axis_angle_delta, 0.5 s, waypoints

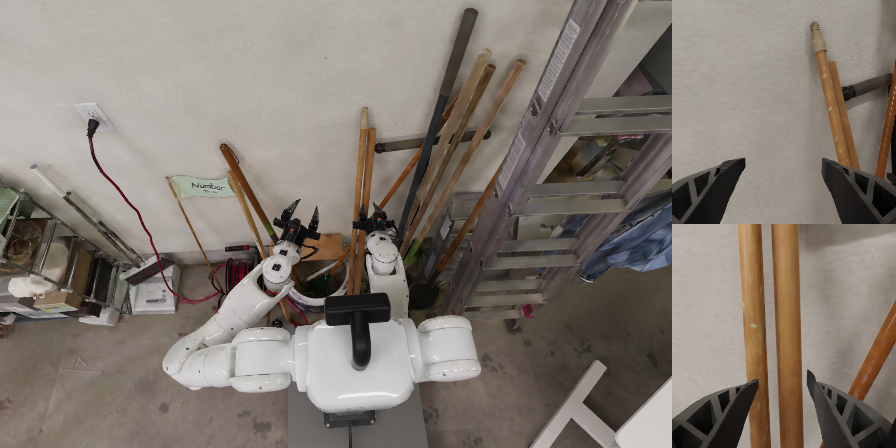R 563 -106 847, 96 7 -26, 5 -99 -12, 39. L 480 112 1011, 93 -36 -9, -37 -92 -14, 57. Camera -143 42 2003, 49 -2 -87, -6 -100 -1

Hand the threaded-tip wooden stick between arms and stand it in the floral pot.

right position: -1.7 6.1 -12.5; rotation: -0.29 0.48 -0.83 28.8; gripper: 3.8
left position: -2.8 -5.0 17.9; rotation: -0.64 -0.06 -0.76 13.6; gripper: 5.6
